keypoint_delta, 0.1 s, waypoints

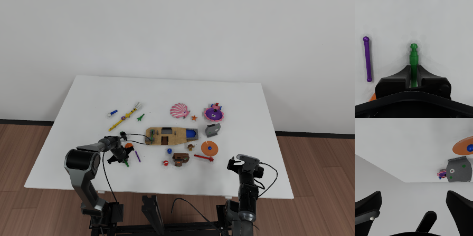R 341 876 359, 27 57 77, -95 5 29, 100. L -268 1040 433, 7 100 3, -84 7 -55, 9. Camera 1053, 2 82 57, 100 -3 0

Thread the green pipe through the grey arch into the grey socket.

R494500500455491526529489494 L505485500508499505492501495
